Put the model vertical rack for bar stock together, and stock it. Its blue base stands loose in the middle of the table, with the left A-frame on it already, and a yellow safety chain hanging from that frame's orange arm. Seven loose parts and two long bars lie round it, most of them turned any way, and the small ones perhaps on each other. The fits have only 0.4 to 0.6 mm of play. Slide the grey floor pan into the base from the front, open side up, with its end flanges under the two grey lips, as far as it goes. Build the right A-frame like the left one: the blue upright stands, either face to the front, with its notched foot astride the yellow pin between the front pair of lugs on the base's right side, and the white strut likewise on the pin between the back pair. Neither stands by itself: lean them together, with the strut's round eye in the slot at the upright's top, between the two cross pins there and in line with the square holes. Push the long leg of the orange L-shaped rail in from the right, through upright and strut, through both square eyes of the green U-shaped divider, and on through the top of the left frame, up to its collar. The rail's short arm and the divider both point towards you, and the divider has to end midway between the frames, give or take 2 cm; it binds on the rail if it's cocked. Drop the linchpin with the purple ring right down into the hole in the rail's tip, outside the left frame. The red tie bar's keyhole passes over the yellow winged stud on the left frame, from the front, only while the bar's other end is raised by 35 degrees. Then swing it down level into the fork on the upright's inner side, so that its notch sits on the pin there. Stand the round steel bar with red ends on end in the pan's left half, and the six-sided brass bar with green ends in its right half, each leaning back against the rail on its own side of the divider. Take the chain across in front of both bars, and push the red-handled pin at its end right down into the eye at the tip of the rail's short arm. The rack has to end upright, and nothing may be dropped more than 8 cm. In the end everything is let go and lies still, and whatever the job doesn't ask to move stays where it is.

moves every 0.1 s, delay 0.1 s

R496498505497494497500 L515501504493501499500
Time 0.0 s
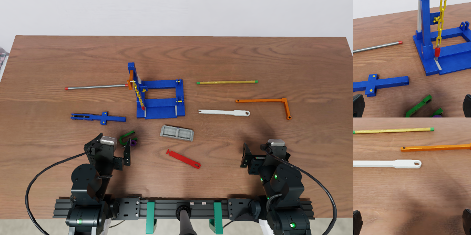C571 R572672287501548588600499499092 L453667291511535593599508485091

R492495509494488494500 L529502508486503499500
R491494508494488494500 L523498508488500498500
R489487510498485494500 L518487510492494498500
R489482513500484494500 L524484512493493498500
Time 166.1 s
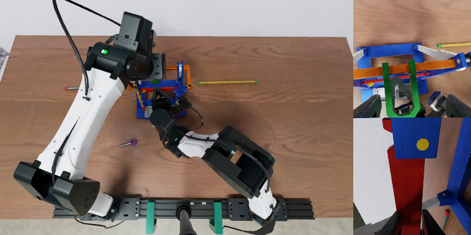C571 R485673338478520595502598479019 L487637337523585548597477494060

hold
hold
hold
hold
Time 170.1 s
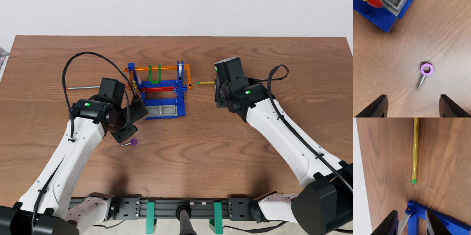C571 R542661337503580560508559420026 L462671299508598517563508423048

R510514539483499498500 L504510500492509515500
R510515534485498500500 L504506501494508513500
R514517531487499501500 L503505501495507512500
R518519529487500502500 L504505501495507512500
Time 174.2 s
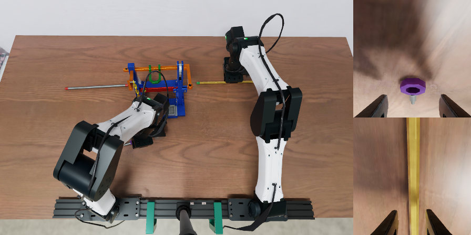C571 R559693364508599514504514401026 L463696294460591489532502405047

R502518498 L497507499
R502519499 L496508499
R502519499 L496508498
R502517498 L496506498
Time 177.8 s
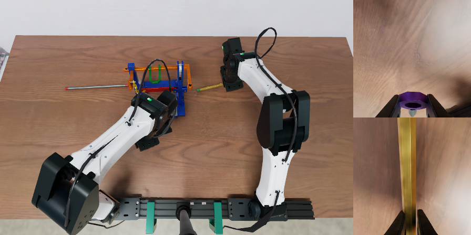C571 R558694359513595528526524406011 L471674290467595499545515412024

R494456496515487490490 L524457496512486485490
R494456494516486490490 L522456499513486483490
R494456493518485489490 L521453501513485482490
R493454488519483488490 L521448505514484479490
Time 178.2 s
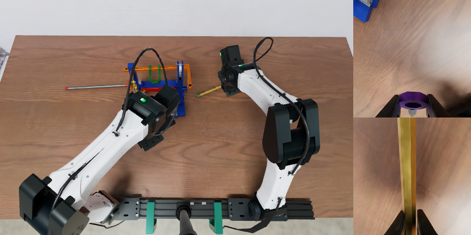C571 R556690356516591540539531413011 L476665290476597506557519420024

R491452487519482487490 L521446508515484477490
R491452487520482487490 L519448510514486476490
R492453487520482487490 L516449512513486475490
R492454485519482486490 L514448514513488475490
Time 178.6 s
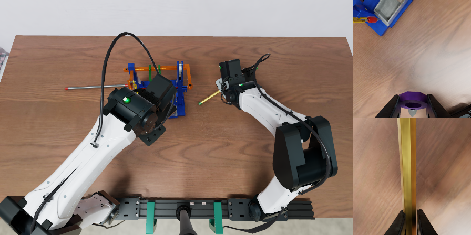C571 R554684350515580558559540430011 L480651294494598519573517434024

R491455485519483486490 L516447517515490474490
R490455485519483487490 L515446518516492474490
R491456485520483487490 L514445518516493474490
R494462491515488490490 L511456510511496480490
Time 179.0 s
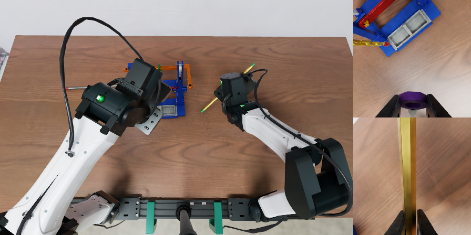C571 R552679344511570571573542447011 L483641301509594532582511444024

R494464490515489490490 L510456510511498480490
R491463489517488490490 L510453514513499479490
R492465490515490492490 L509456511512499482490
R492464489515489492490 L507454511514501482490
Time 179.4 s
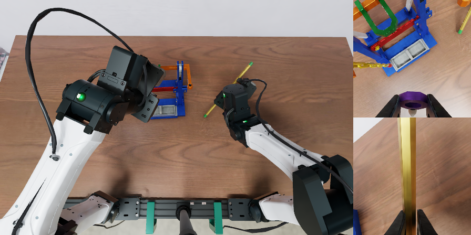C571 R550674339507559580583541463011 L484632308522588543586503450024

R491463488517488492490 L506451516516501480490
R491466489515489493490 L504456512514502483490
R489466489515489493490 L502467514511504485490
R488467488515488493490 L500474522511505485490
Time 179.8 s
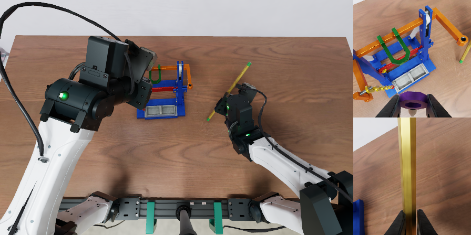C571 R549670334502549587591536478011 L483623317533576555588496453024

R487468488515488494490 L499481523510505486490
R487468488515488494490 L495491521508506489490
R486468488515487495490 L492499522507507490490
R485469486515487494490 L487498525509507491490
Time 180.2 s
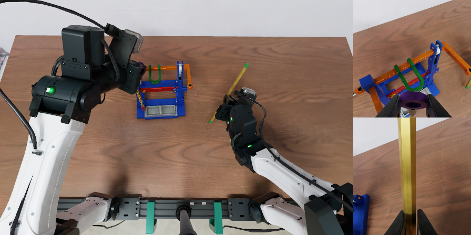C571 R548667329496539592595530491011 L478618328540564566588492454024

R486471491512490497490 L495497513506508493490
R486472491512489497490 L494501510505508494490
R486470489514489497490 L490503512506508494490
R484469486516487496490 L481507517507507494490
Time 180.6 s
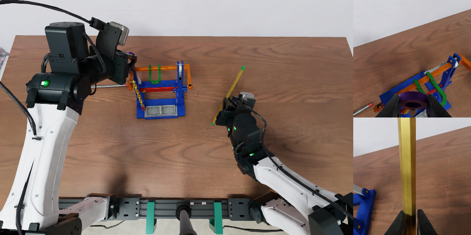C571 R546664326490532594597525501011 L471620336544556570588491453024

R485471489513490497490 L490506510504507495490
R486473488513489496490 L492506506504507496490
R486472487514489497490 L492503505506507496490
R486471486515489497490 L489504506506506496490
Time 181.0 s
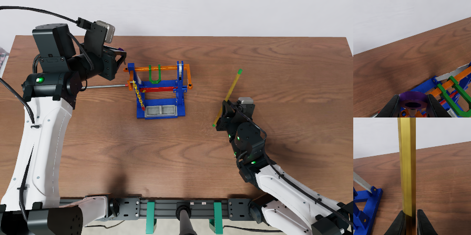C571 R544662322484524596598519511011 L462624342546551573587491452024

R485473488513490497490 L493506504504506496490
R485474487513489497490 L505506502502507497490
R486475487513489497490 L512504499501507497490
R486475487513490497490 L515503499500507498490
